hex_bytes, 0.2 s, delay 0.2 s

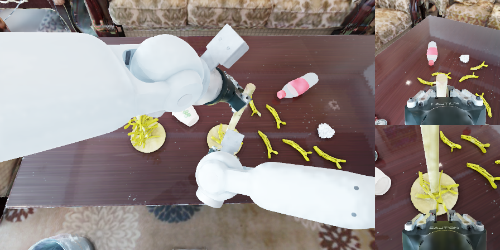R 134 651 218, 23 87 44, 89 0 -46, 24. L 153 409 287, 61 70 37, 51 1 -86, 21. Camera 707, 1 89 45, 100 -1 0

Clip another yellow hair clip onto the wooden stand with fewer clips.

80780F7B880E8127DC80D800800800800800800E8F
